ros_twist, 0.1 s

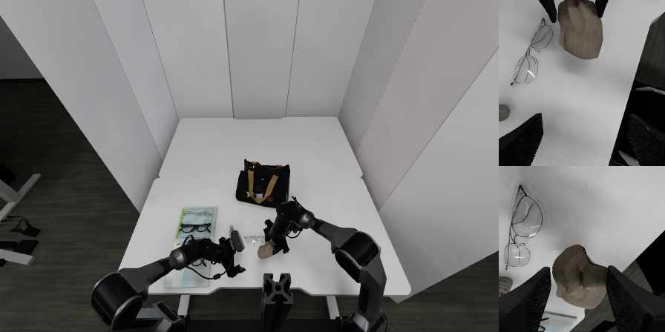R 263 -41 99, -15 22 -96, -89 -45 4, 53. L 201 90 115, 17 -50 -85, -94 -35 2, 79. Camera -126 27 973, 69 2 -72, 1 -100 -2

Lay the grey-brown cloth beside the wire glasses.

right_twist: {linear: {x: -0.009, y: 0.027, z: -0.001}, angular: {x: -0.01, y: 0.01, z: -0.12}}
right_gripper: {position: 0.042}
left_twist: {linear: {x: 0.027, y: -0.013, z: 0.001}, angular: {x: 0.00, y: 0.00, z: 0.00}}
left_gripper: {position: 0.080}
